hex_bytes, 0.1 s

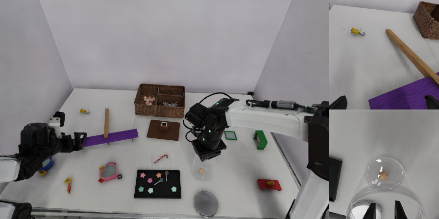R 161 595 399, -1 100 5, 94 -1 34, 20. L -358 586 490, 17 47 87, 98 -15 -11, 93. Camera 691, 1 67 75, 100 -2 0

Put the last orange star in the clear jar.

8048008077F37FE7FFC7F800800800800800800000
